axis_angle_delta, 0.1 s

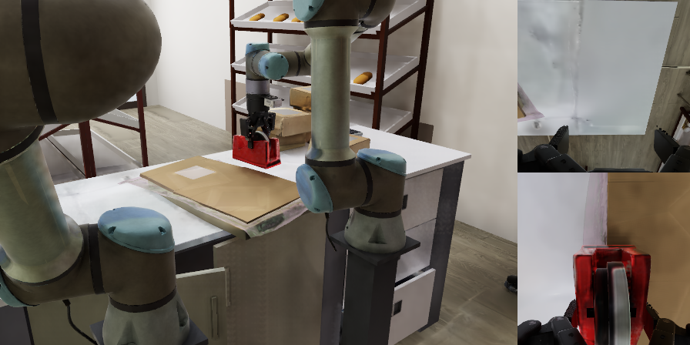R 504 -300 136, 0 0 -100, -17 98 0, 67. L 375 368 415, 47 2 -88, 1 100 2, 87. Camera -663 529 550, 77 -55 -34, -58 -81 0

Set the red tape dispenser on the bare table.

right position: 0.3 -12.2 -4.1; rotation: 0.00 0.00 -1.00 21.8; gripper: 2.6
